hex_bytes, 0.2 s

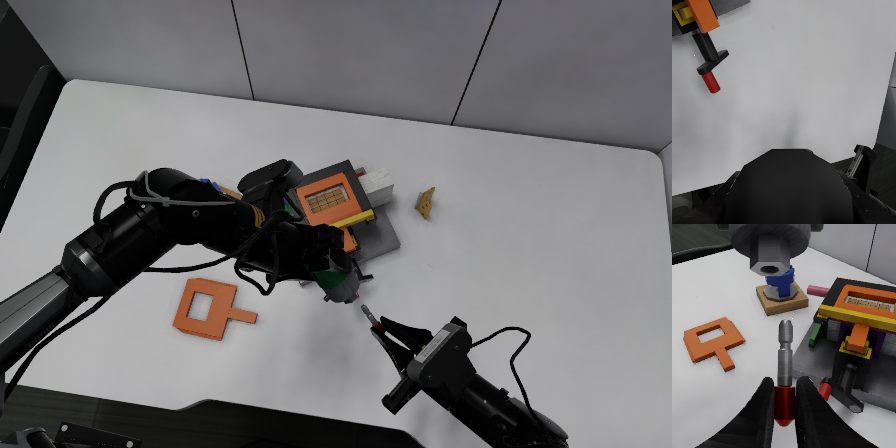R 64 684 130, -69 34 64, 69 6 72, 11. L -11 600 193, 61 79 -2, 79 -61 0, 44. Camera 870, 0 92 38, 100 0 0

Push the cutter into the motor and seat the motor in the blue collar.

8467EE8198098037FBFFF800800800800800800FFF
